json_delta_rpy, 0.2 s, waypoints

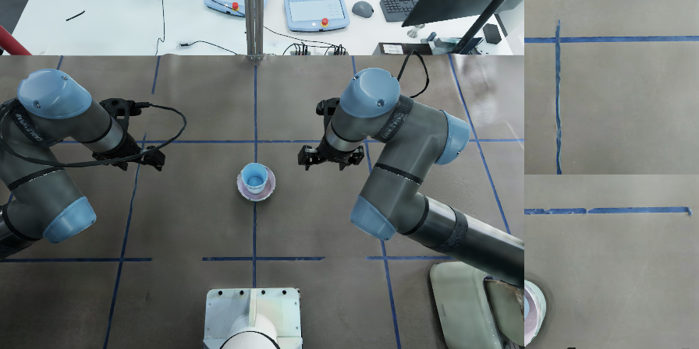R 431 -191 170, 0 0 -100, -1 -100 0, 88. L 434 291 173, 1 0 -100, -2 -100 0, 88. Camera 184 -22 786, 35 -1 -94, -1 -100 0

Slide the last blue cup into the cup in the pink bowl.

{"right": {"position": {"x": -2.7, "y": -12.1, "z": 2.2}, "rotation": {"roll": -0.1, "pitch": 0.0, "yaw": 0.0}}, "left": {"position": {"x": 0.0, "y": 0.1, "z": -0.1}}}
